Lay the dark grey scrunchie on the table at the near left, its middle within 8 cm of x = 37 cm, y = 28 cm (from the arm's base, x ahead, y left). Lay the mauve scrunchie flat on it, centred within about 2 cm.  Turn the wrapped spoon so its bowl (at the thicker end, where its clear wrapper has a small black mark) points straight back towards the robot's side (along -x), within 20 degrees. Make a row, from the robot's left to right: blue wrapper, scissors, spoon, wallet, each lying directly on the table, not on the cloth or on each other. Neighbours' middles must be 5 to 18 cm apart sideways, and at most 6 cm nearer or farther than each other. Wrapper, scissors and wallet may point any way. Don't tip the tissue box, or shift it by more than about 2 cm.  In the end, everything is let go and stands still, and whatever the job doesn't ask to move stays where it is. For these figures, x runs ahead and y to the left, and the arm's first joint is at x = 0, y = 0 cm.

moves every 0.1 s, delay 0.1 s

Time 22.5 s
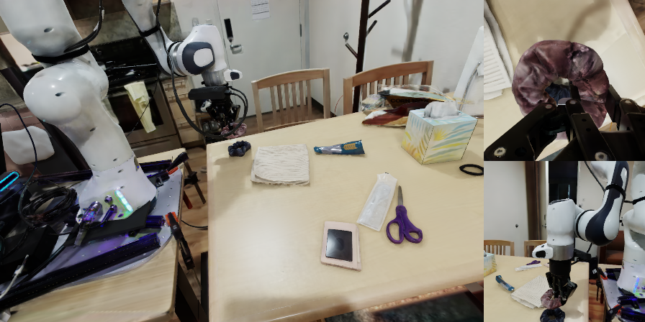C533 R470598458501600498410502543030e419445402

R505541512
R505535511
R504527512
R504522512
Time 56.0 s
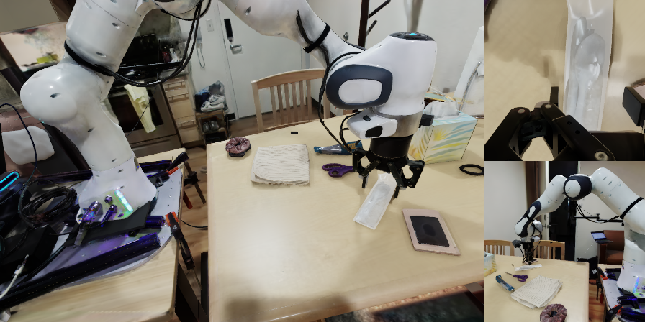C533 R569612365499600500576500434067e471484392

R503519501
R502512502
R501506503
R500502504
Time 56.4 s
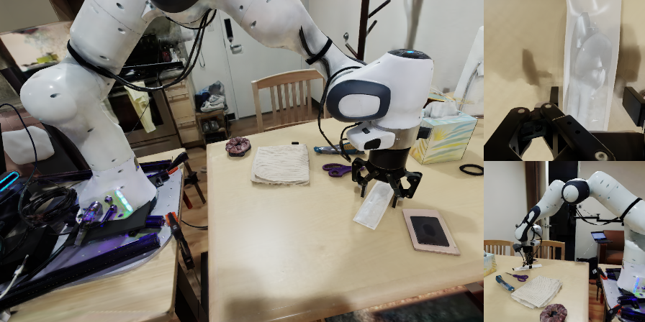C533 R569618365498600499575500434067e473488392

R500500504
R500500504
R500500504
R500500504
R500500503
R499499503
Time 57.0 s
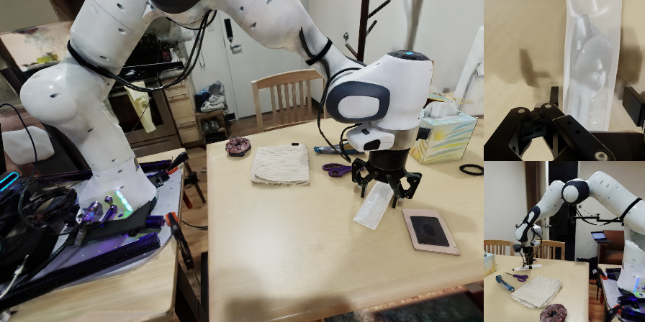C533 R569618365499600499575500434067e473489392

R498499502501501499460
R498499501500501499460
R497498501500500500460
R497498501500500500460
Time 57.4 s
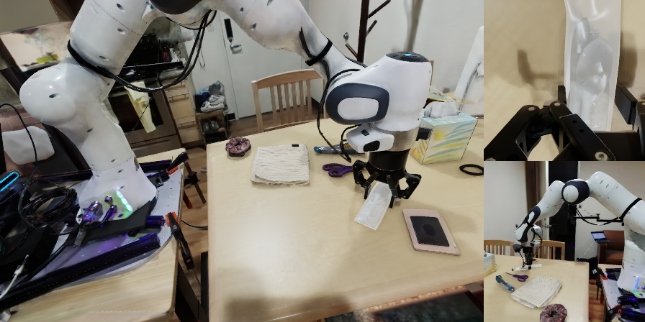C533 R570618365500600500575500433052e473489392

R496499501500500501460
R497498501500500500460
R497498501500500500460
R498498501
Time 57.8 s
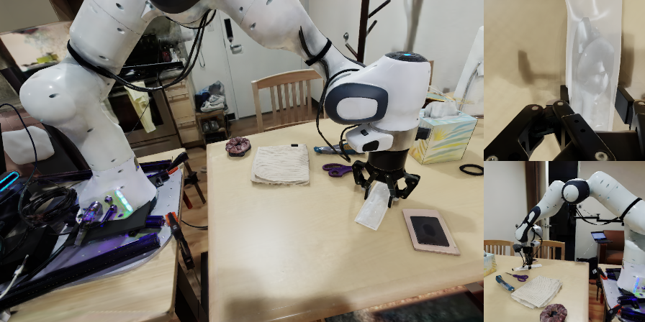C533 R569618365500600500574500433050e473488392

hold
hold
hold
R501493500
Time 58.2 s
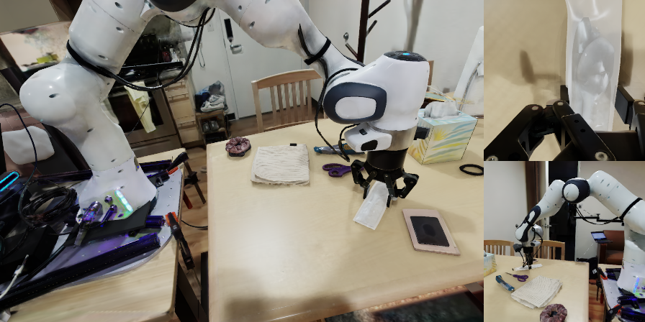C533 R569618366500600500574500433050e473487392

R501486500
R500474499
R499463499
R496461498
